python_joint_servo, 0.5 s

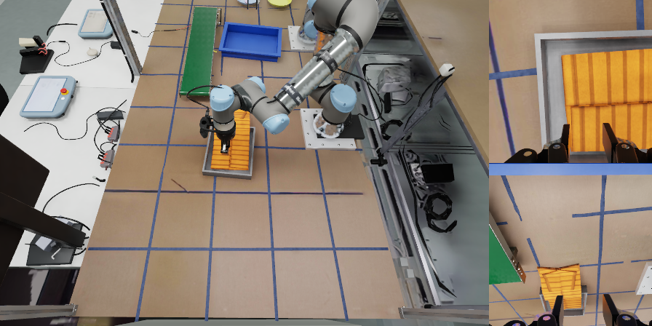R joints 81 -107 112 -90 -53 85, 394 -132 330, 0 62 -79, -100 6 5, 40. L joints -54 -103 -107 -60 92 42, 504 588 135, -1 0 -100, -10 -100 0, 34. Camera 469 1155 1027, -4 -49 -87, -100 1 4
right.servo_j([1.409, -1.864, 1.948, -1.567, -0.917, 1.480])
right.gripper.move(0.040)
left.servo_j([-0.943, -1.797, -1.866, -1.045, 1.600, 0.730])
left.gripper.move(0.034)

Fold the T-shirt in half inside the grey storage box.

right.gripper.move(0.039)
left.servo_j([-1.298, -1.610, -2.005, -1.102, 1.601, 0.374])
left.gripper.move(0.033)
